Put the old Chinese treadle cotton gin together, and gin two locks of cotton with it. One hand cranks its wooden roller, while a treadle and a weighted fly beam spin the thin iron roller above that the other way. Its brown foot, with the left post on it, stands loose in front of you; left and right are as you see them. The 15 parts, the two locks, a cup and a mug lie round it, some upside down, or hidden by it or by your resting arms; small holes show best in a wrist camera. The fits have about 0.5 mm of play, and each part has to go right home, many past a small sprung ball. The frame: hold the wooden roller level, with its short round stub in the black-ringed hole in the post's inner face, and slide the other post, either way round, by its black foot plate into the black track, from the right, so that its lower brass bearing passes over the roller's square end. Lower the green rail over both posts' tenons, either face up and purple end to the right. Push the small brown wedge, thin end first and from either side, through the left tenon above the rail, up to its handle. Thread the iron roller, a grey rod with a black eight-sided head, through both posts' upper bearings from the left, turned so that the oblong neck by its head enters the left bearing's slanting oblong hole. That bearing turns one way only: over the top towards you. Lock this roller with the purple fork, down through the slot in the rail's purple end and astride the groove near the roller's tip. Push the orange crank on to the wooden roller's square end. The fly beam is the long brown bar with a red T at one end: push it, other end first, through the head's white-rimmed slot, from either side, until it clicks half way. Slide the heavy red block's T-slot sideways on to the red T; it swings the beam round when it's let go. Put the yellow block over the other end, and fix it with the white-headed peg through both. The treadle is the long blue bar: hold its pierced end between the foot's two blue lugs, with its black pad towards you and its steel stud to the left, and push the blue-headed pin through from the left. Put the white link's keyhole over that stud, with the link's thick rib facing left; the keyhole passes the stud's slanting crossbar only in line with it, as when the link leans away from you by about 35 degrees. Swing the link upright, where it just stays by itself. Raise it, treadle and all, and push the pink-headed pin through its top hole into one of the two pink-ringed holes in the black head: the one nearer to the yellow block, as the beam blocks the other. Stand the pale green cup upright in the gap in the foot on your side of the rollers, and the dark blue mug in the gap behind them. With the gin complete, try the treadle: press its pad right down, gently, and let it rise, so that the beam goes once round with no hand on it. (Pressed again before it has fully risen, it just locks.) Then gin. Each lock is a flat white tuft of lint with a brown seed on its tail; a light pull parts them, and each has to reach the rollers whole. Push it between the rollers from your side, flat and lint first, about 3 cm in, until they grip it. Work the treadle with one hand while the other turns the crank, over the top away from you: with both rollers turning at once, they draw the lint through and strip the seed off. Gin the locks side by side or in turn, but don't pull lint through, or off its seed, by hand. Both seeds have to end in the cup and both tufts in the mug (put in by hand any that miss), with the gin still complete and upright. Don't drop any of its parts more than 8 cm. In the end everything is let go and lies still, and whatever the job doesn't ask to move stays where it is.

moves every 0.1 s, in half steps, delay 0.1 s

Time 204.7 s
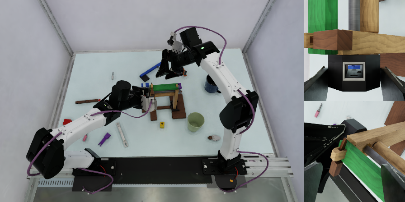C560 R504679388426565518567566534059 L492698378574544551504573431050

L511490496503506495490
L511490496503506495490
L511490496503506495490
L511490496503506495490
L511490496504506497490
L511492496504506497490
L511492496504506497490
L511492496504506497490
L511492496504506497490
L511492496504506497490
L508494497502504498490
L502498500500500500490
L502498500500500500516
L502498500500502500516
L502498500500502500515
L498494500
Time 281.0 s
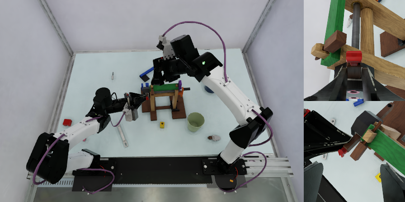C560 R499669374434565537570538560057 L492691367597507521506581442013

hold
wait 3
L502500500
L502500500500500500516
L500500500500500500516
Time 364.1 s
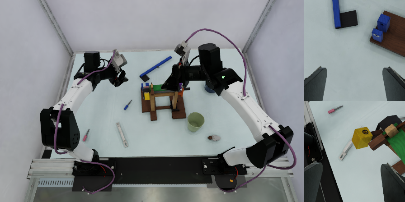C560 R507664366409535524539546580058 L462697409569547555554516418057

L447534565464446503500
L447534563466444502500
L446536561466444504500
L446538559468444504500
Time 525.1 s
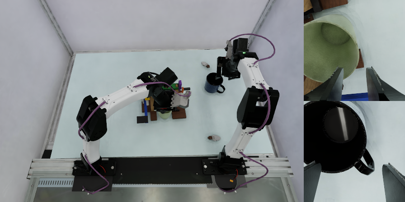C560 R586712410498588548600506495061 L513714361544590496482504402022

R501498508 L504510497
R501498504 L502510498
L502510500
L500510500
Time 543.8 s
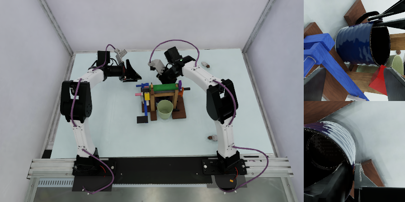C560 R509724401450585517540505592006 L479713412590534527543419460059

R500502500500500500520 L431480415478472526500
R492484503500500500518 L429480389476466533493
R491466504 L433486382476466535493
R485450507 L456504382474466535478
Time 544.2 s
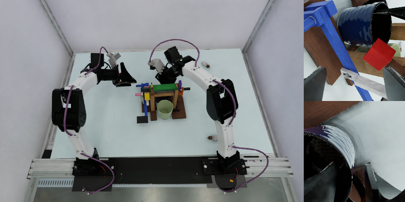C560 R508723402448584518540505591025 L469708399580547537558423473053

R479438510 L473520387469466532482
R495452507493504493500 L490524400471468530474
R515474503486508488500 L504520412472472526485
R559480499483520487513 L514512422478474522481
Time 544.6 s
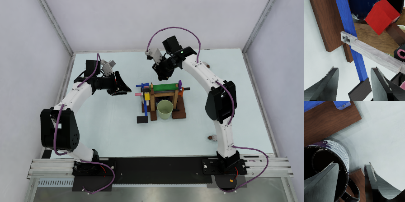C560 R503706407444579525540500592025 L466707385567561542571430488022

R589470498483530487513 L515506430479474520490
R627464495488542488520 L518504434483474517486
R652440496496550491512 L519500436485474517492
R660426483505552495518 L519502437486474515490
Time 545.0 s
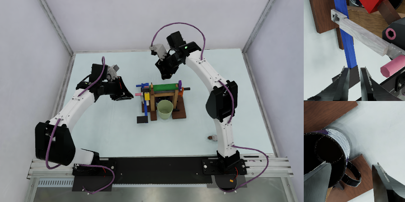C560 R514702407449582527553505585048 L471704376559567545576435496001

R657426471507552495511 L517502440488474512500
R652452464508554497508 L516506442490472512500
R646474465508554497500 L514510444492472510500
R645500459505556495500 L514520446495472507500
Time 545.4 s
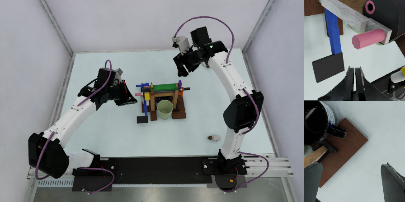C560 R533690401454579541570503572059 L476700369554569548578438501000

R642504455508556497500 L513528449497472505500
R635512449509556496500 L508550458499472504500
R632518443512556498500 L509562472502474502500
R621530441512556498500 L502574487504476499500
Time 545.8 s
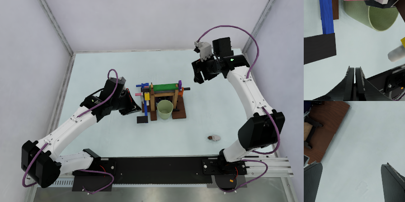C560 R554690389467576555587503549059 L481705358549571551579440508000

R613538442512554498500 L498576498506480499500
R595542454509546496500 L495560507508484497500
R579542465508540497500 L496546511508488497500
R560534483503530495500 L498522513509492496500
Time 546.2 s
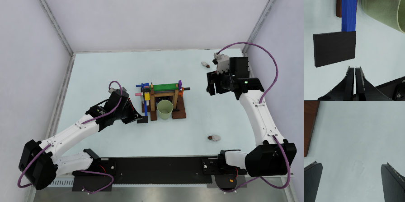C560 R567694378478572566596502529059 L480716356545572553579440514000

R549530491501524494500 L500510510508494497500
R537522501499518494500 L498504509508496499500
R531520504497514492500 L497506505506496499500
R527518505497512492500 L494510503
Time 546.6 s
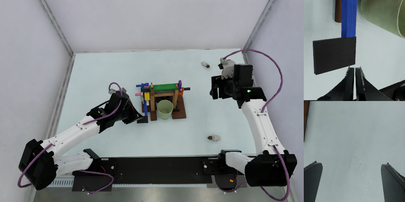C560 R569696377481570569597503523059 L481716357546570555578438513000

R525518505496510491500 L494512501
R525518503494510491500 L494512501
R525518503494508491500 L496506501
R523516502495508493500
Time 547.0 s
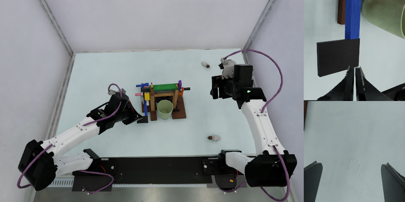C560 R570696377483570570598502521059 L480717357545569557578439514000

R516516501495504495500
R508514501495502497500
R502512502
R500506502
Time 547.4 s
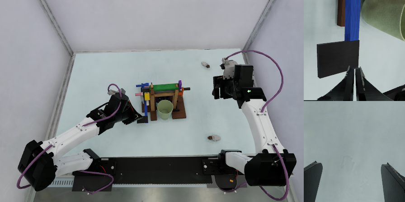C560 R573698377487571569598501518059 L480717358545569557578438513000

hold
hold
hold
L500520500
L500540500
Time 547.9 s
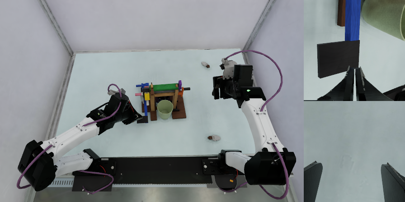C560 R573698377487572568598500518059 L480717358545569557578438513000

L500560502
L503568504
L508566509
L505568507
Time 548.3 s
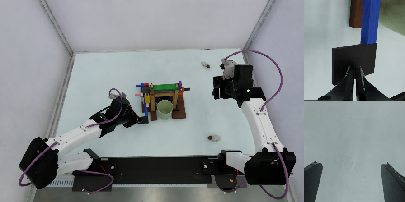C560 R573698377487572568598500519059 L479725357544569557578439514000

L503570506
L501566504
L501556504
L500548502
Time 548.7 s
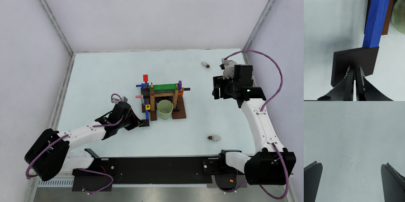C560 R573698377487572568598500519059 L480736358545568557577438514000

L498534500
L498522500
L496516499
L491520496495500507500
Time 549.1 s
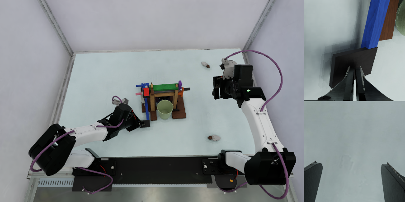C560 R573698377487572568598500519059 L481738358547566558576436512000

L489524494493498507500
L486524492493498507500
L488474492494500509500
L488424490494500509500
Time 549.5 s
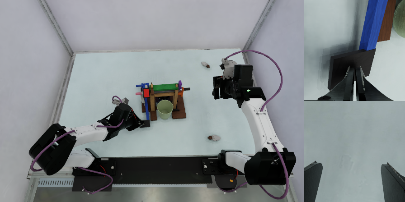C560 R573698377487572568598500519059 L481738359547566559575435512000

L488380490493500507500
L495344495
L495388495
L489450486493502507500
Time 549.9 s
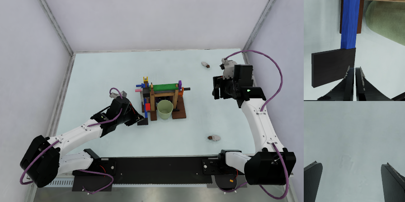C560 R573698377487572568598500519059 L482720360547565560575435512000

L486502480488502510500
L489508486491502508500
L497494494
L502486500
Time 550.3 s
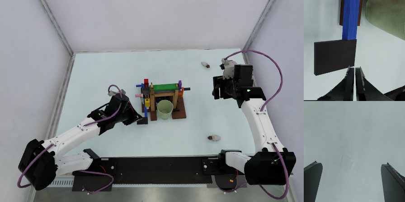C560 R573698377487572568598500519059 L480719357544570557578439515000

L502484502
L505482505
L505480507
L505484505
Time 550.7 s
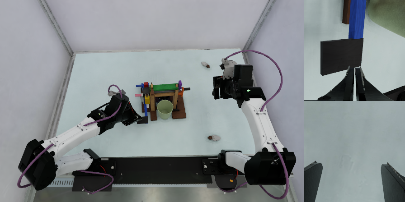C560 R573698377487572568598500519059 L479719357544570556578440515000

L504490501
L504496499
hold
hold
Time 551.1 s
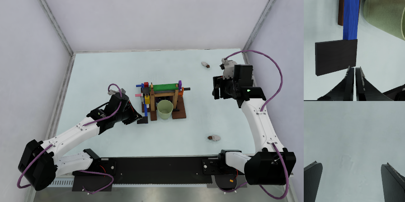C560 R573698378487572568598500518059 L480717357544569557578439514000

hold
R498496523500496500500
R496494545502492502500
R496492586505484503500
R492482621511478506500
R492478646518474507500
R492480652522470508500
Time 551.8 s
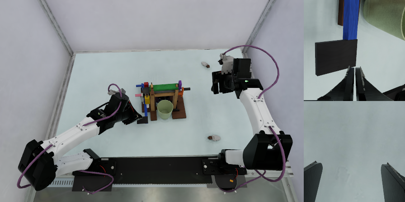C560 R574701391482573566597503524059 L480717357544569557578439514000

R493490650524468508500
R497496649524468508500
R498506645523468506500
R500514644525466505500
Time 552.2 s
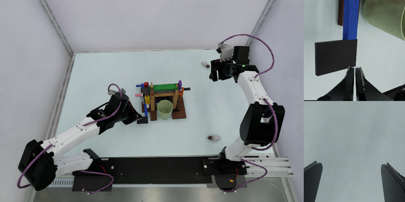C560 R575705412472569567594505534059 L480717358544569557578439514000

R503524638525466505500
R506532631526466507500
R509542624526468507500
R510548618528468507500
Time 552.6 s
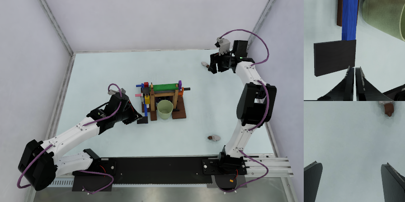C560 R578715431462563568589505546059 L480717358545569557578438514000

R509548602527470505500
R507542590525472505500
R503524569523476504500
R498508555521478504500
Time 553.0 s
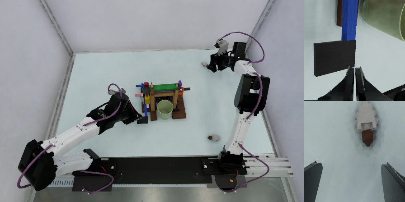C560 R581728444454557568584504554059 L480717358545569557578438514000

R494492534517484503500
R490480522514486501500
R490478514511490502500
R490480512509492502500
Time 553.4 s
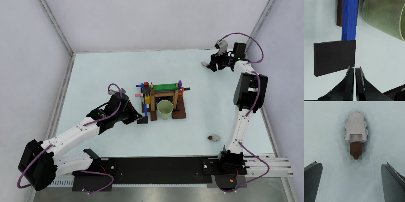C560 R582729447451554568582501557059 L480717358545569557578438514000

R492482512507492503500
R492482510507492503500
R493486507504494501500
R494498503
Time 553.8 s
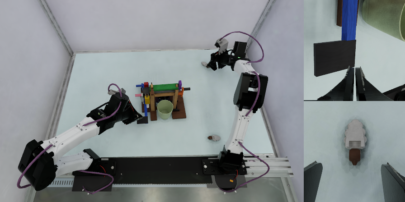C560 R581727448449551569581500559059 L480717358545569557578438514000

R498506498
R498508498
R499508496
R499506496
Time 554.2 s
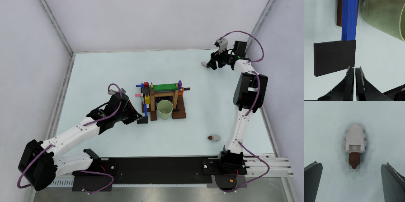C560 R581726449448551569580499560059 L480717358545569557578438514000

R499504496
R499502496
hold
hold
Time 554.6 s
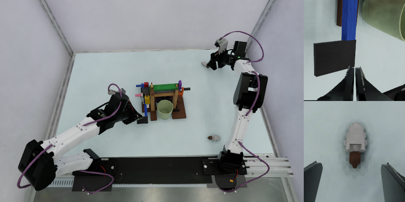C560 R581727449448551568580500560059 L480717358545569557578438514000

hold
hold
hold
R496508511493502495500
R492518522486502490500
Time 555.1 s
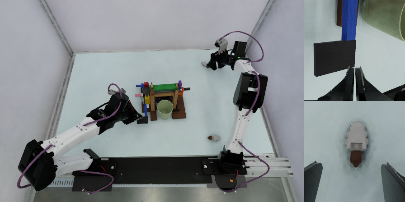C560 R581727448448552568580501560059 L480717358545569557578438514000

R489530527481502483481
R485550519474502480481
R480552500475502484486
R482554491480502490500
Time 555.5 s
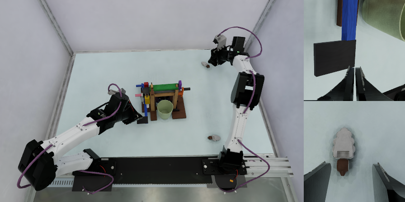C560 R581729454452559565580499560040 L480717358545569557578438514000

R492548487484502493500
R497538494491502494500
R498534498493502493500
R498532498495500495500
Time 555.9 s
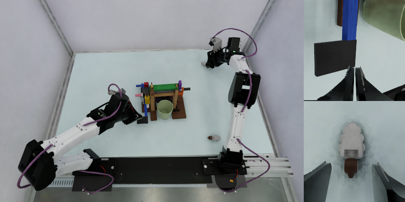C560 R579735453453564561580501560040 L480717358545569557578439514000

R496526501
R496522503
R494524503
R494524503
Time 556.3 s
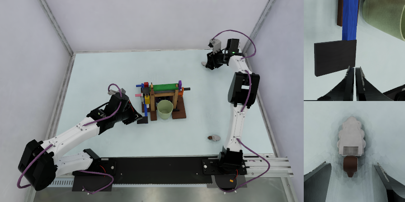C560 R579737452454565560580502560040 L480717358545569557578439514000

R494522503
R494518503
R494516503
R494516503
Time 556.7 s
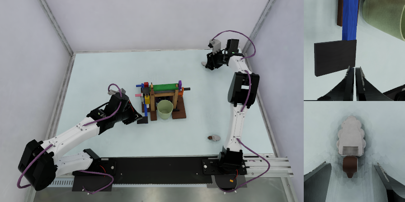C560 R580737452454565561580501560040 L480717358545569557578439514000

R496516501
R498516498
R497514496
R495508497
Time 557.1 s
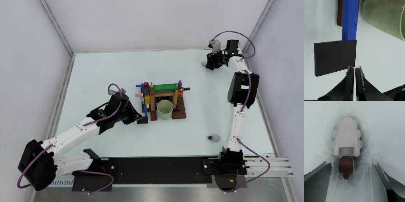C560 R580739453455565561581500559040 L480717358545569557578439514000

R496504499
hold
hold
hold
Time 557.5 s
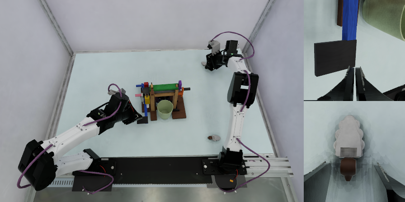C560 R579740453455565561580500560040 L480717358545569557578439514000

hold
R500504498
R497510496
R497510496
R498506498500500500460
R498500498500500500460
R497500496500500500472
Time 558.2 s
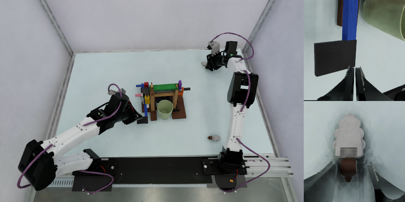C560 R579741453455565561580499560014 L480717358545569557578439514000

R497502496498500500486
R499500496498500500486
R499500494498500500486
R499500494
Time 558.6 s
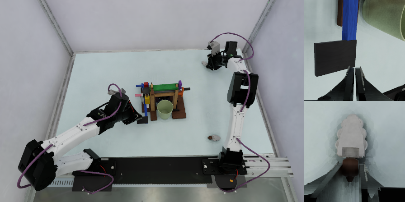C560 R579741453455565562580499560014 L480717358545569557578439514000

R499500494
R499502494
R499500494
R499500494
R499500494
R499502494
R499500494
R499502494
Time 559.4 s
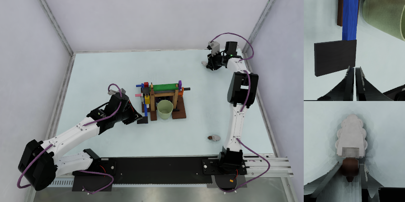C560 R579741453455564562580499560014 L480717358545569557578439514000

R499502494
R499502494
R499502494
R499502494
R499476496
R499450496
R495410497496502501490
R490372502
R473342489504506497490
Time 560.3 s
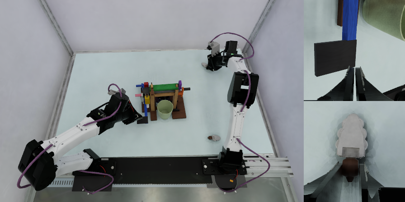C560 R578739449454570555580505560014 L480717358545569557578439514000

R459322477508510497490
R445330445507514495490
R437348426507518495490
R444392405505520495490
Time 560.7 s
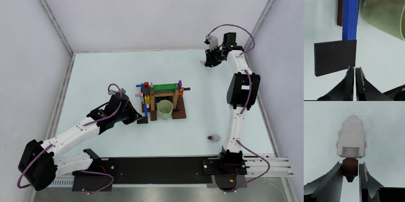C560 R569721438458574552581506558014 L480717358545569557578439514000

R452422403505524495490
R466442405509526494490
R472442416515526493490
R479430422521526494490
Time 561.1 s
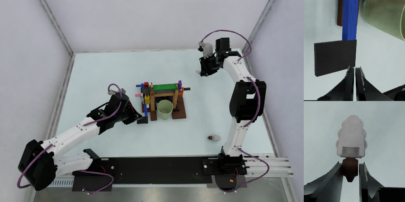C560 R561718413465582546585508551014 L480717358545569557578439514000

R480418426526528495490
R484414426526528495490
R483414422526530497490
R481420420522532498490
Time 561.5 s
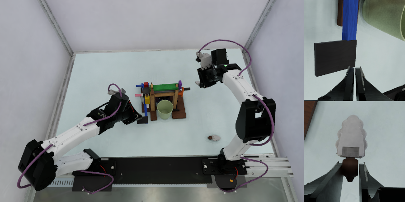C560 R556711394473582550589502545014 L480717358545569557578439514000

R479430410516534499490
R473440411512536498490
R472450414510538498490
R466462427508538499490
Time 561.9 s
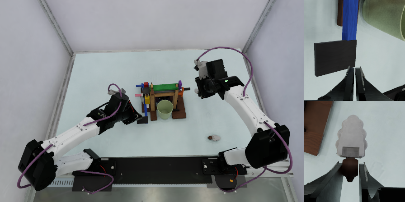C560 R551704377479582554592499538014 L480717358545569557578439514000

R464470439508540501490
R459478455510540500490
R455484464513540502490
R448486473519538503490
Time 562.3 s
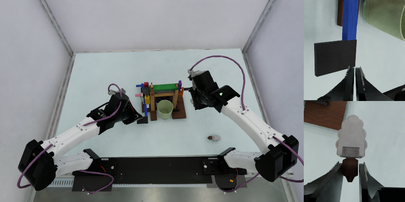C560 R543703362487583554595495530014 L480717358545569557578439514000

R443484478523538506490
R432482486532536510490
R421482490537536513490
R407484503542534519490
